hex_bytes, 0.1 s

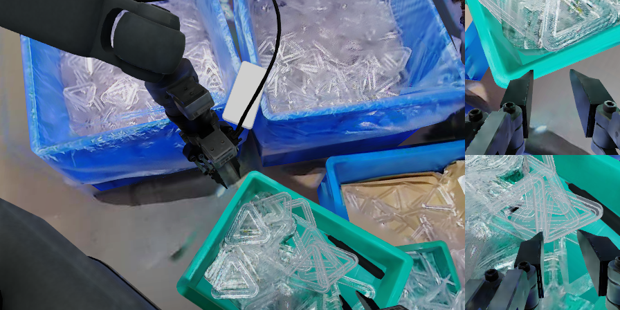R 197 671 21, -18 73 66, 97 2 24, 28. L -3 667 228, 38 85 -38, -79 8 -61, 29. Camera 1208, 0 92 38, 100 0 0

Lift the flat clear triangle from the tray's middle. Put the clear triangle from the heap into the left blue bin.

8197E382A8047FA7F4BB787180B8507E07E385AB72
